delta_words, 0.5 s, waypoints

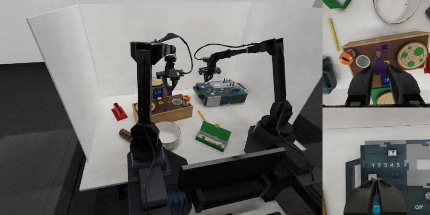R 325 519 1033, -7 94 32, 99 2 16, 0. L 48 435 777, 3 100 -4, -98 2 -17, 23. Camera 664, 0 59 81, 100 0 0

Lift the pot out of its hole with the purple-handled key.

R down 1 cw 1 L left 17 down 19 near 6 tipnear 1 ccw 7 close 23
